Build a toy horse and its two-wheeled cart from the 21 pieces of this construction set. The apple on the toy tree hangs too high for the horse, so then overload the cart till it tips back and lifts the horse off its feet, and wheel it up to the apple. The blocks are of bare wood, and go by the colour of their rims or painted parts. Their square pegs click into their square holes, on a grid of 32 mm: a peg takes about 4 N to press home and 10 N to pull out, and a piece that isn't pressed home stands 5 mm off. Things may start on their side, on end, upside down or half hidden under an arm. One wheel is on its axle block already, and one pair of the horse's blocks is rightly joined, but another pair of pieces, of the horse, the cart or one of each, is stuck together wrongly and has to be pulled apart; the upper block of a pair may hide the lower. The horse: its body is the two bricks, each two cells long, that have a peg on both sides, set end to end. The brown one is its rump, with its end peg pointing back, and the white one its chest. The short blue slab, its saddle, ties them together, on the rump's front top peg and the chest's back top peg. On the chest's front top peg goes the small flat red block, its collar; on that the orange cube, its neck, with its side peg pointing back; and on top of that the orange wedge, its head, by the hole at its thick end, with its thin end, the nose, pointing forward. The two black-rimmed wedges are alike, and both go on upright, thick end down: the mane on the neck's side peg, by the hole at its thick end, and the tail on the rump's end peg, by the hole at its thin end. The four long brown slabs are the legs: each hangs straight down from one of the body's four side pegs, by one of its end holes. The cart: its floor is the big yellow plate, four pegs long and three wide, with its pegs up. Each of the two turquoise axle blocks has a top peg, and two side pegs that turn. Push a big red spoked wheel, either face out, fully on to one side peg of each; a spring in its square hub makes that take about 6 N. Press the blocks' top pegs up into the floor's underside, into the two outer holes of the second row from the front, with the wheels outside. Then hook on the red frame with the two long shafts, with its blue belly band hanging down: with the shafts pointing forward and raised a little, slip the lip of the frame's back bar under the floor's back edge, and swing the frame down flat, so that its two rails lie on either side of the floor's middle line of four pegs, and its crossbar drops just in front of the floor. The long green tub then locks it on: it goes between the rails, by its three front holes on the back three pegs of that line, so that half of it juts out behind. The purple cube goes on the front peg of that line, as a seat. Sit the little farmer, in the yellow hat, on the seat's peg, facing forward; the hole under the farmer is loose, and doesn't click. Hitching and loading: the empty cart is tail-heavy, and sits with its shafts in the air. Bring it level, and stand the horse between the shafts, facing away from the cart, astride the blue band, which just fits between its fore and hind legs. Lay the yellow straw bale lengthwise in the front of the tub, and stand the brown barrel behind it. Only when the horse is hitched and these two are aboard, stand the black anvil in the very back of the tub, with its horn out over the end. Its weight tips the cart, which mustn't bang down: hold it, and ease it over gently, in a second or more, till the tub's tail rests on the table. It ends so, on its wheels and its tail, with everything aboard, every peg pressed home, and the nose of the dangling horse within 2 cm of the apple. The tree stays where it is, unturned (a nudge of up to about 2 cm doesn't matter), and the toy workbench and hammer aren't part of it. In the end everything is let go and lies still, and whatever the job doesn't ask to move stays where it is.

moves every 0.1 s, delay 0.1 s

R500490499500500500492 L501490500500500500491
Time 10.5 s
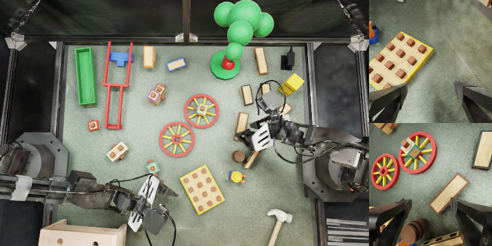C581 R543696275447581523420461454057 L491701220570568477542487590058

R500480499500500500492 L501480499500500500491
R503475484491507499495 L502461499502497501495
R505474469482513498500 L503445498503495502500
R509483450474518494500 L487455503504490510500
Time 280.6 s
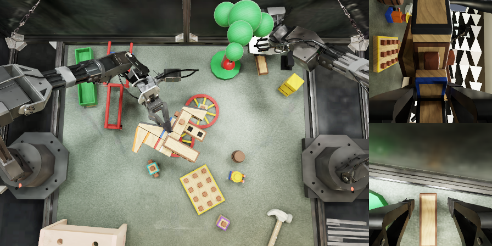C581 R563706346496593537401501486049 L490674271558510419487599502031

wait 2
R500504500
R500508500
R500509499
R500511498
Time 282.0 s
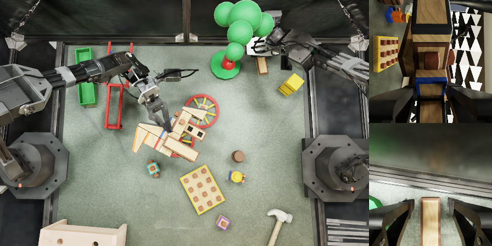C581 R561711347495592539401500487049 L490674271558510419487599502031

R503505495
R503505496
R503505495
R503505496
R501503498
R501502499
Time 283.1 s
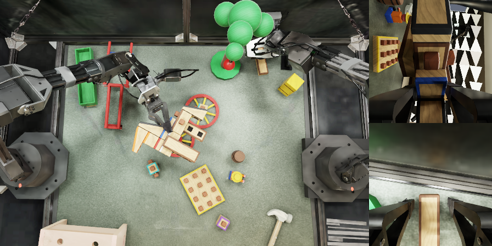C581 R562712346496593537401501486036 L490674271558510419487599502031

R500500501500501500464
R500499501500500501470
R500499500500500500470
R500500500500500500470
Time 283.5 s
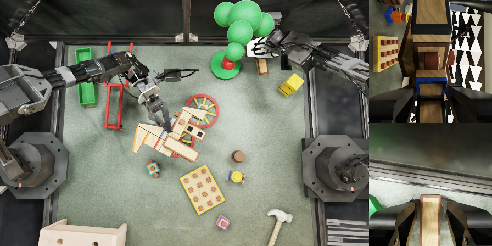C581 R562712346496593537401501487031 L490674271558510419487599502031

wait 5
R500491500
R500483500
R504471498
R508463497
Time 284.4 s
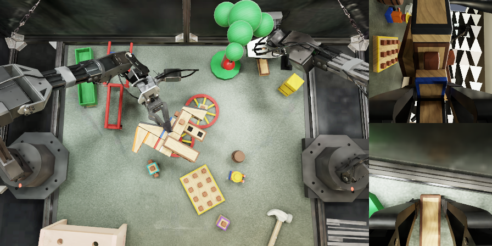C581 R563709345497593536401501487031 L490674271558510419487599502031

R515459491502501501490
R520460483
R521463480
R518466478500501499490
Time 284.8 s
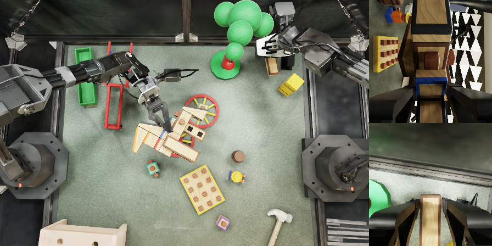C581 R568696339496593537401501487031 L490674271558510419487599502031

R515470475
R514472473499500499490
R511471468498499500490
R509471462497498500490
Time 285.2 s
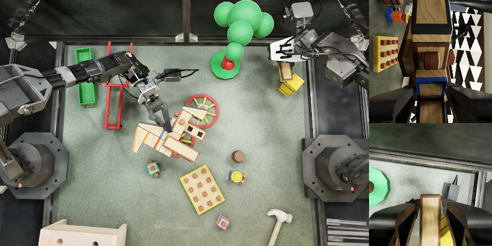C581 R574686330498593536401502489031 L490674271558510419487599502031

R508467453496497500490
R508465444495496499490
R507465438494494499490
R506465433493492500490
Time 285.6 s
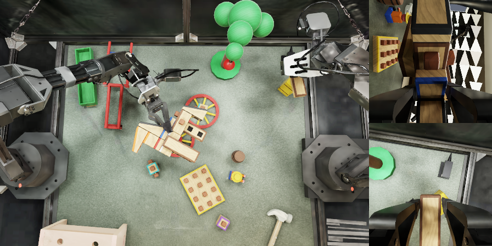C581 R576673312496595531401501485031 L490674271558510419487599502031

R503465432493490500490
R502465432493487499490
R496462435493483499490
R490457440494479500490
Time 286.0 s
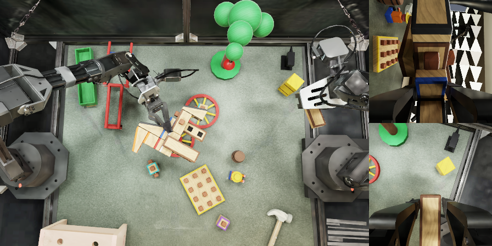C581 R577661288492597522404499471031 L490674271558510419487599502031

R473451453497475502490
R459449463499472504490
R443456478502473505490
R433464488503475506490
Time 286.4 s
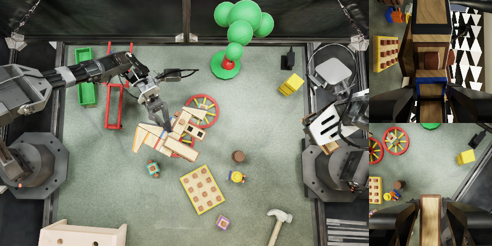C581 R566644273481597517418494443031 L490674271558510419487599502031

R425475496505478506490
R421483500506480507490
R418492503506483507490
R418499504506484507490
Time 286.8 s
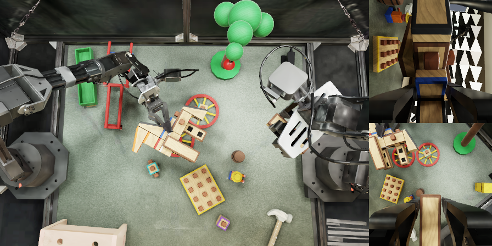C581 R540637273470594516435492424031 L490674271558510419487599502031

R419508506507486507490
R420515507507487508490
R424526507507488507490
R427532508507489507490
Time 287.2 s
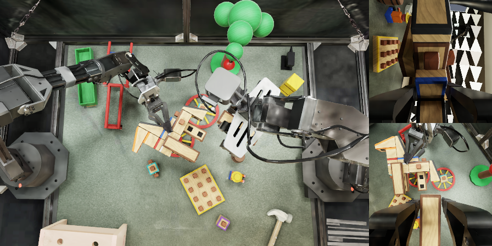C581 R517642275461591518447494415031 L490674271558510419487599502031

R442541506505492505490
R456546506504494504490
R473541504502496502490
R486537501
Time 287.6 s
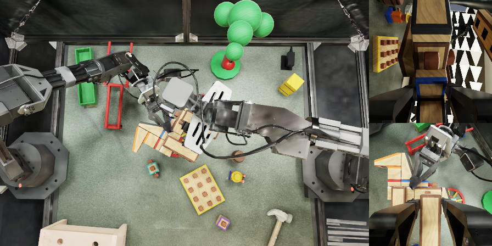C581 R498658278455587519455496411031 L490674271558510419487599502031

R494521501
R497510500
R498502500
R498501500
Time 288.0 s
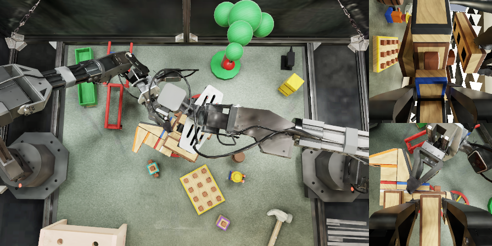C581 R497663278455587519456496410031 L490674271558510419487599502031

R498501500
R498501500
R498501500
hold
hold
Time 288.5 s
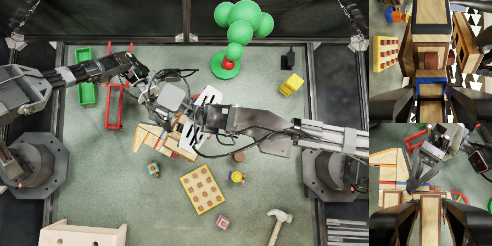C581 R497664278455588519456497410031 L490674271558510419487599502031

hold
R500497499501502501490
R501495498502505501490
R500498497502504501490
R501500498
R501501500
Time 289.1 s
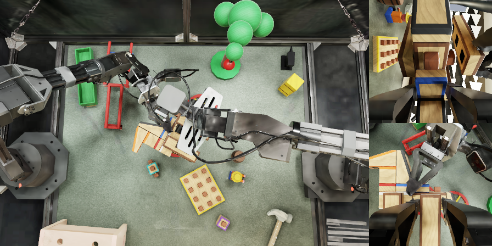C581 R496664277455587522453498412031 L490674271558510419487599502031

R501502500
hold
hold
hold
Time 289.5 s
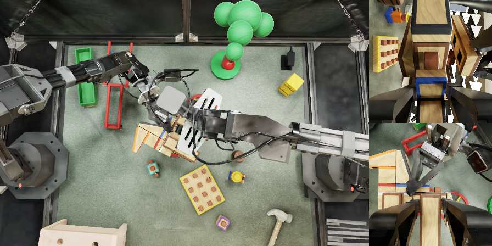C581 R496664278455586522453498412031 L490674271558510419487599502031

hold
hold
hold
R500498500
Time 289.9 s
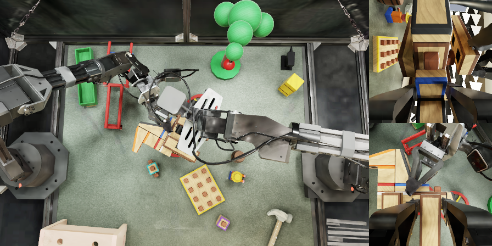C581 R497665278455587522452498412031 L490674271558510419487599502031

R501498500
R500498500
R500498500
R500498499
R500498499
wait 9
R501497500
R502494501
R501494501
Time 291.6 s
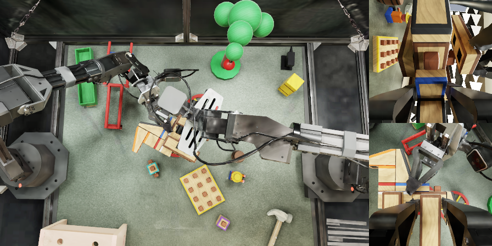C581 R497664277456587522452498412031 L490674271558510419487599502031

R499497500
R498499501
R497501500
R497502500
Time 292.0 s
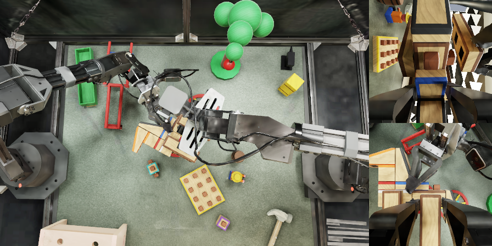C581 R497664277456587523452498412031 L490674271558510419487599502031

R498502500
R499503500
R499502500
R500503501
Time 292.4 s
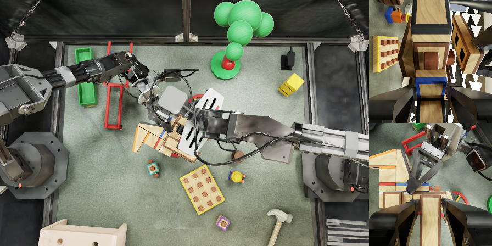C581 R497664277455586523453498412031 L490674271558510419487599502031

R500503501
R499503500
R500503501
R500503500
R500503500
R500502501
R500502501
R500502500
R500502500
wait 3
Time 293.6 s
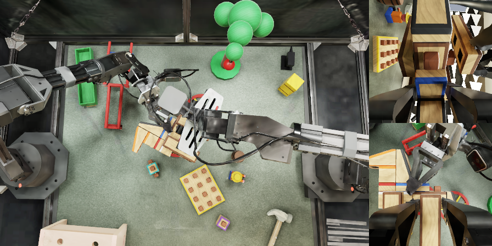C581 R497664277455586522453498412031 L490674271558510419487599502031

hold
R500502500
R500503501
R499505501
R499505501
R499506501
R500505501
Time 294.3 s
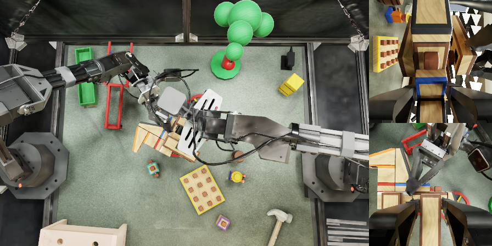C581 R496666277455587522453498412031 L490674271558510419487599502031

R500506501
R501506501
R501508501
R502508501
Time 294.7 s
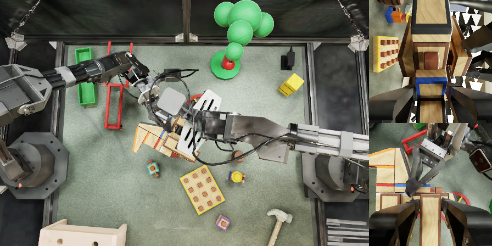C581 R496667277454586522453498412031 L490674271558510419487599503031

R503510500499501498490
R504511501499501497490
R504511501499501497490
R505513501499501496490
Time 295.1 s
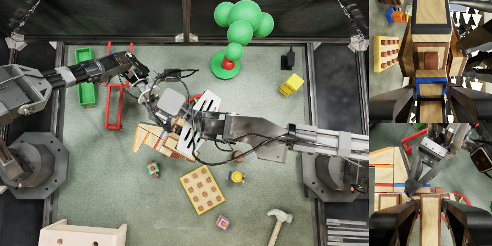C581 R496668277454586522453498412031 L490674271558510419486599503031

R505514501499501496490
R505514501499501496490
R506515501499500496490
R506518501499501495490
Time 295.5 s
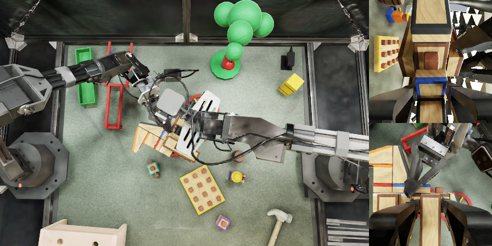C581 R496669277455586522453498412031 L490674271558510419486599503031

R506516500499501495490
R500500500500500500490
R500500500
hold
R501502500
R502505500500501499490
R502507500499503498490
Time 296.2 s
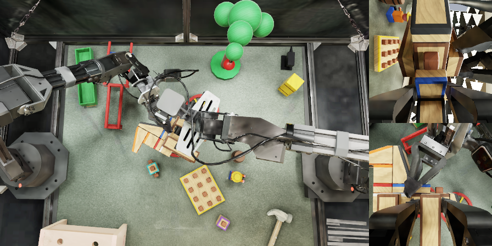C581 R495669277455586522453498412031 L489674271558510419486599503031

R502507500498503496490
R503508500497501494490
R502507500497499495490
R503508499497498497490
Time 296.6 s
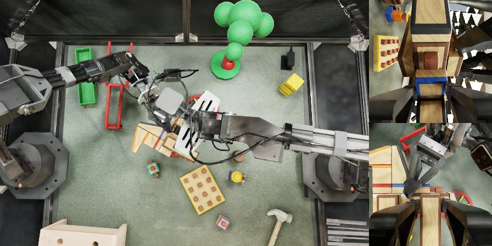C581 R495669277456587522451497413031 L489674271558510419487599502031

R502508499498497500490
R502508499498496503490
R502507498500497504490
R502507497503499503490
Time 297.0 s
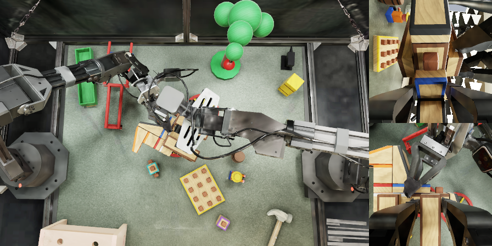C581 R495669278452586519455495411031 L489674271558510419486599502031

R503507497503502501490
R502507498503505499490
R502508498503504496490
R502508498503502493490
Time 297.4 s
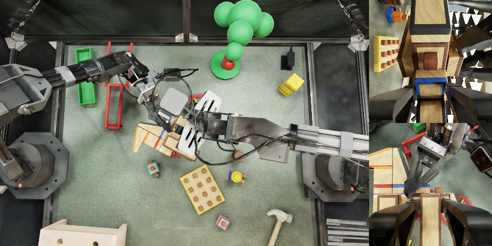C581 R495669278452584525451497413031 L489674271558510419487599503031

R502508498502499492490
R502509498500496491490
R502508499498497495490
R502508500496499499490
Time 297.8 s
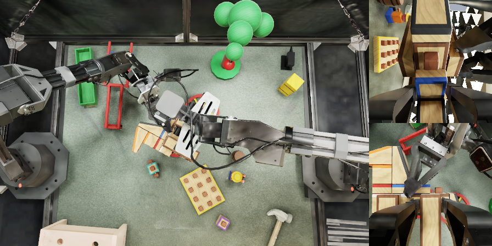C581 R495669277456586525452501412031 L490674271558510419487599503031

R503508500497500500490
R502508499
R502507499
R502507499
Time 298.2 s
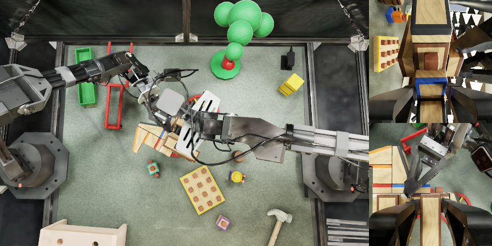C581 R495669278455586523453498412031 L490674271558510419487599503031

R502507499
R502507499
R502508499
R502508499
R502504499
R502501499
R502499499
R502499499499500499490
R501498499
R501498499
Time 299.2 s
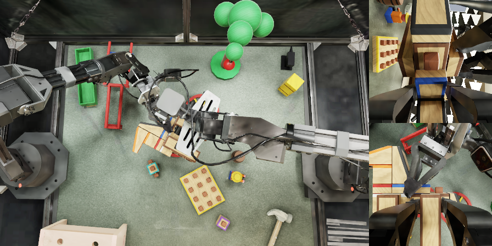C581 R496668277455586522452498412031 L490674271558510419487599502031

R501497500
R501497500
R501496499
R501494500 L499502501
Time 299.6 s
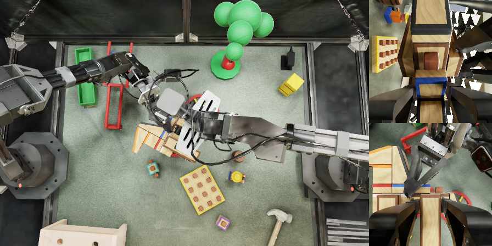C581 R496668277455587522452498412031 L490674270558509419487599502031

R501493500500500501490 L498502500
R500493500 L498502500
R501493500 L499502501
R500491500 L498502500
R501491500 L498501500
R501490500 L499501501
R501489501 L499501500
R500488500 L499501501
R500487500501499502490 L498502500
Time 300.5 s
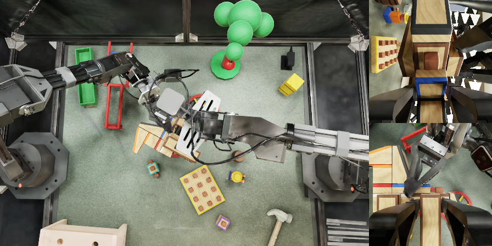C581 R496668277456587522452498412031 L490673270558509419488599502031

R500488501 L498503501
R500488501 L498503501
R500488500 L498503500
R500488500 L499502501
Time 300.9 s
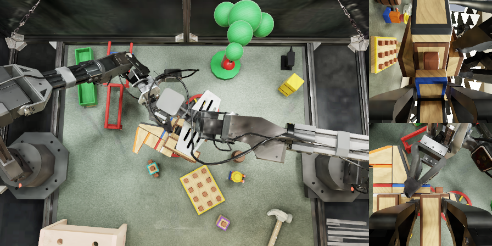C581 R496668277456587522453498412031 L490673270558509419488599502031

R501489501 L499502501
R500489501 L498502501
R500488500 L499502501
R500488500 L499502501
R500491500 L499502501
R502495501500500500490 L499502501
R502497500 L499502502
R502499501 L499502501
R502498500500500499519 L499502501
R502498500500500499519 L499502502
R502498501500500500516
R500497501
R499497501 L503499497
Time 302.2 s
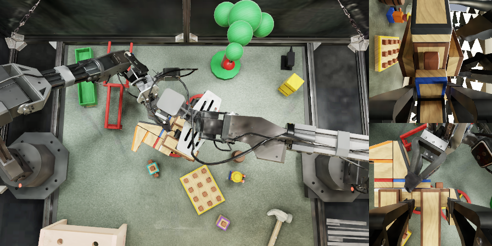C581 R497668277457588522453498412048 L489674271558510419487599503031

R500497500 L502499497
R501498500 L502499497
L501500498
L501500497
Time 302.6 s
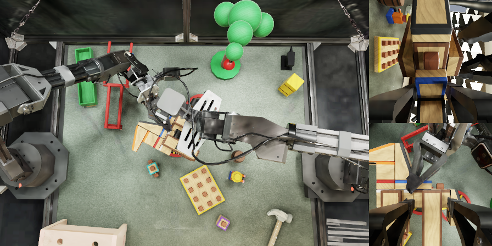C581 R496667277456587522453498412048 L489674272559510420487599503031

L501500497
L500500498
hold
hold
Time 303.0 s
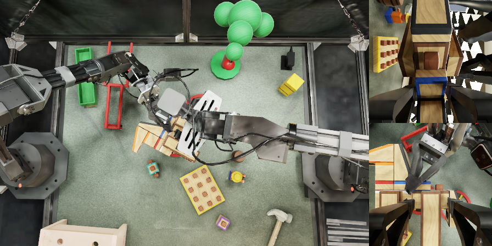C581 R497667277456587522453498412048 L490674271558510419487599503031

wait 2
R500493501
R500485501
R503474500
R505464498
R522463491497501502500
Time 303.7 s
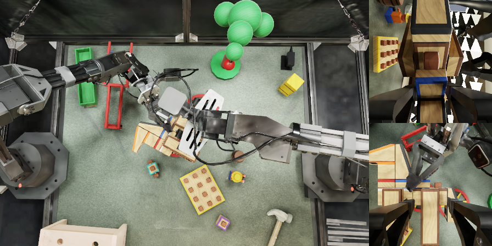C581 R499662277457588521452498412048 L490674271558510419487599503031

R537464486495502502500
R549471481493502501500 L489491499500504506490
R555479480493503499500 L479482497501507513490
R549490481493502499500 L468481503505510524490
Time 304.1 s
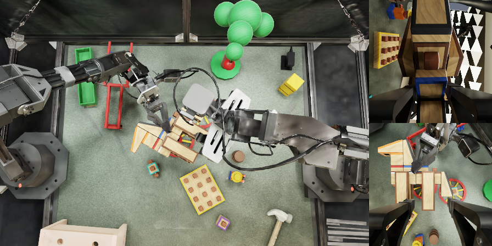C581 R514650271455588517451491413048 L487672269554513417478598501031

R541497484494502498500 L462485510508512532490
R523502491496501498500 L465495524512508538490
R509505496 L470501533515504539490
R502506499 L478505543519499539490
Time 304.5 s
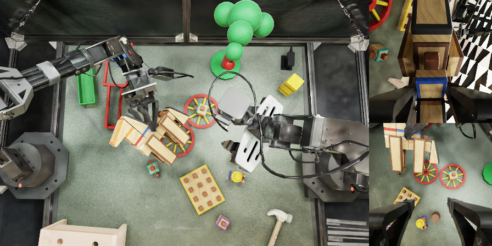C581 R524647267455588513450487415048 L475671274531541414437577514031

R500505500 L484507550520495538490
R500505500 L493511558522489536490
R499506500 L498517562523485535490
R499505500 L505523567524481533490
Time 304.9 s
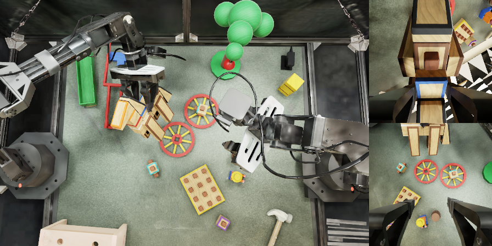C581 R524648267455588513450487415048 L472674291513571431409535519031

R499505500 L510526570526479530490
R499502500 L512531558521483522490
L512535544516487515490
L509535525510493507490
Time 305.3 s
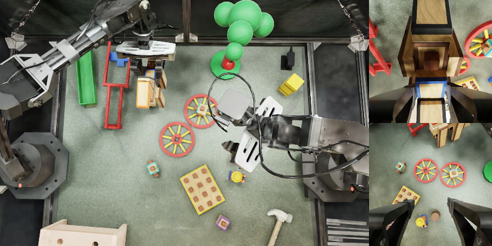C581 R524649267456589512450487415048 L476684310502587451400504502031

L505533513506497503490
L503520506504500501490
L501511502
L499505502
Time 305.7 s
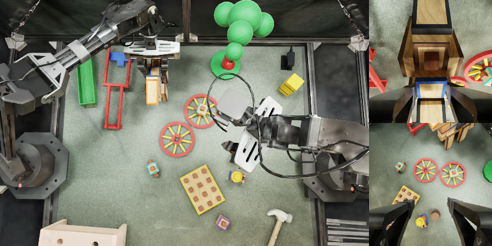C581 R524649267456589512449487415048 L477691313502589455400502499031

L500504502
L499503502
L499503501
L499502501
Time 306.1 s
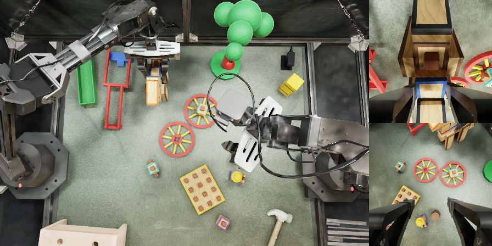C581 R524649267456589512449487415048 L477692313501589455400502500031

L500502501
L500502502500499500514
L500503501500499500514
L500502502500499500511
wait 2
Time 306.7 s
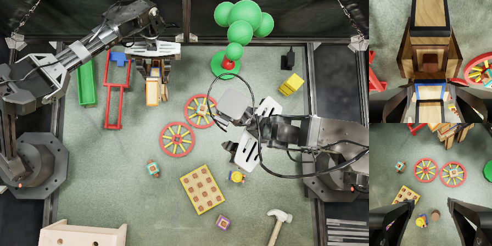C581 R524649267456589512449487415048 L478692313502590455400502500042

hold
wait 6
L499492505
L499485508
L499477513
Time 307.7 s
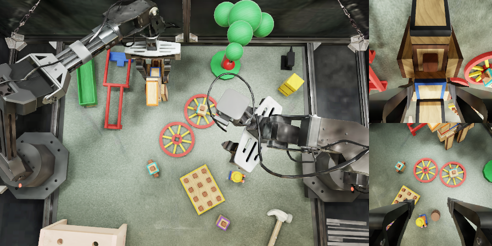C581 R524649267456589512449487415048 L478690313501589455400502501042

L499472516
L498463513502498499515
L498455510502498499515
L499445502503495497508
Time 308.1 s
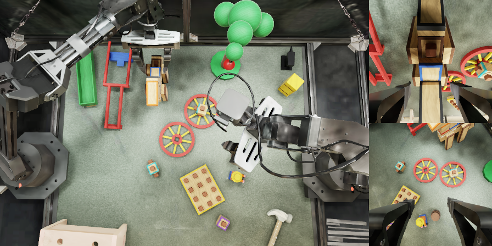C581 R524649267456589512449487415048 L477680317501589455400501499056

L499437496505493496500
L500431485506490494500
L502428476506488493500
L504433459504485492500
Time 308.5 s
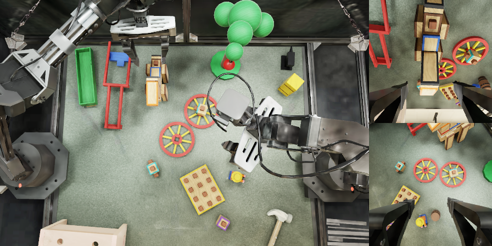C581 R524649267456589512449487415048 L477660315510591460401505487056

L506440445502484492500
L507455434500484492500
L505470431498484493500
L504490431495486494500
